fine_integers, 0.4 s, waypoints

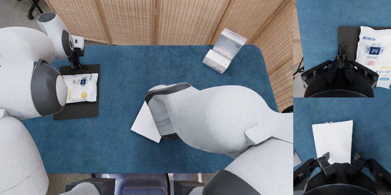R 358 -82 23, 13 31 -94, -37 -86 -34, 85. L 661 385 27, 0 0 -100, -99 -11 0, 11. Camera 146 -12 837, 38 1 -93, 3 -100 0
35798,-8220,2316,-27431,5656,-995,8494,66102,38522,2690,23370,-20965,-52,1054

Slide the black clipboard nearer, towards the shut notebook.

35723,-8220,2557,-27393,5642,-1020,8468,65597,38473,3109,23393,-20927,-58,4648
